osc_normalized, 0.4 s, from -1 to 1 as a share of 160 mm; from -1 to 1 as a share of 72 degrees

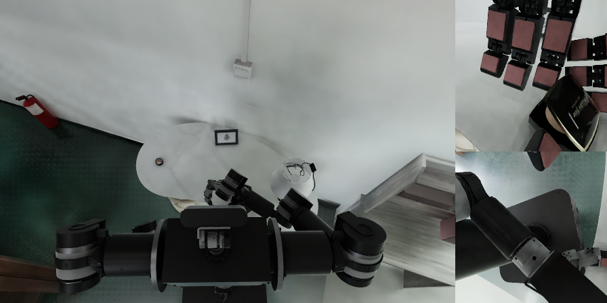R 323 40 155, 12 77 -63, -6 -63 -78, 117, tips -35 85 168, 68 209 226, 64 237 201, 68 255 167. L 383 -81 25, 12 -31 -94, -94 27 -20, 56, tips -26 -98 156, -4 -169 177, -31 -177 144, -31 -193 115. Camera -117 -38 1552, 48 0 -88, -1 -100 -1

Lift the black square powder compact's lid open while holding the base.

[-0.077, -0.108, 0.083, 0.007, 0.015, 0.054, -1.00, 0.000, 0.000, 0.000, 0.000, 0.000, 0.000, 0.000, 0.000, 0.000, 0.000, 0.000, 0.000, 0.000, 0.000, 0.000, 0.000, 0.000, 0.000, 0.09, 0.000, 0.000, 0.000, 0.000, 0.000, 0.000, 0.000, 0.000, 0.000, 0.000, 0.000, 0.000]
